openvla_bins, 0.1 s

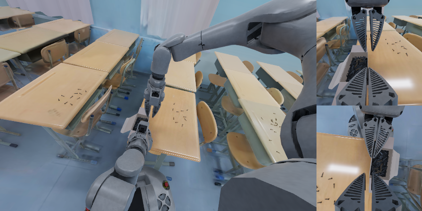R -44 52 666, -18 75 64, -98 -16 -9, 20. L -69 130 639, 4 -15 99, 97 24 0, 2. Base. Head -18 48. Camera 613, 17 -68 -72

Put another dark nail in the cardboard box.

146 125 136 132 127 127 48 128 128 128 128 128 128 0 128 128 128 128 128
